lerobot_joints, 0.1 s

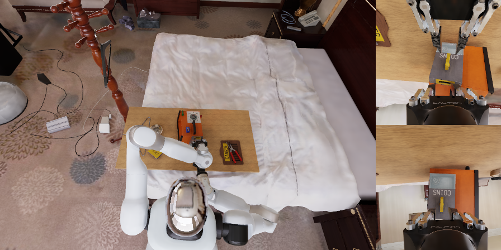R joints -44 49 -37 128 -140 3 -62, 468 -45 232, 97 19 -15, -18 98 9, 29. L joints -60 -87 92 -108 18 32 69, 532 -42 279, 76 9 -64, -16 99 -5, 34. Camera -92 1 1411, 54 3 -84, 8 -100 2
{"right_j1.pos": -43.6, "right_j2.pos": 48.7, "right_j3.pos": -36.6, "right_j4.pos": 127.7, "right_j5.pos": -139.5, "right_j6.pos": 3.1, "right_j7.pos": -62.0, "right_grip.pos": 29, "left_j1.pos": -59.9, "left_j2.pos": -86.7, "left_j3.pos": 91.6, "left_j4.pos": -108.5, "left_j5.pos": 18.2, "left_j6.pos": 32.1, "left_j7.pos": 68.9, "left_grip.pos": 34}

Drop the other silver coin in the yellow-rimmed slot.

{"right_j1.pos": -43.6, "right_j2.pos": 48.7, "right_j3.pos": -36.6, "right_j4.pos": 127.7, "right_j5.pos": -139.5, "right_j6.pos": 3.1, "right_j7.pos": -62.0, "right_grip.pos": 30, "left_j1.pos": -60.0, "left_j2.pos": -86.7, "left_j3.pos": 91.5, "left_j4.pos": -108.6, "left_j5.pos": 18.0, "left_j6.pos": 32.1, "left_j7.pos": 69.2, "left_grip.pos": 36}
